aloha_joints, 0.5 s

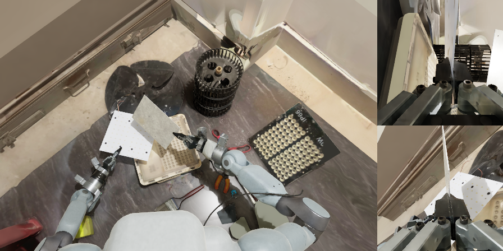R joints -44 47 -26 84 82 -3 -24, 496 -10 275, 52 83 -20, 52 -50 -70, 1. L joints 60 -55 4 -47 -109 23 50, 484 263 127, 83 -54 -12, 10 -7 99, 2. Camera 76 -48 1464, 36 -2 -93, -6 -100 0
[1.042, -0.966, 0.062, -0.823, -1.903, 0.395, 0.875, 0.02, -0.760, 0.829, -0.453, 1.472, 1.425, -0.049, -0.428, 0.01]

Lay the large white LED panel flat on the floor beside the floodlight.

[1.064, -0.948, 0.048, -0.870, -1.918, 0.397, 0.859, 0.00, -0.760, 0.829, -0.453, 1.472, 1.425, -0.049, -0.427, 0.00]
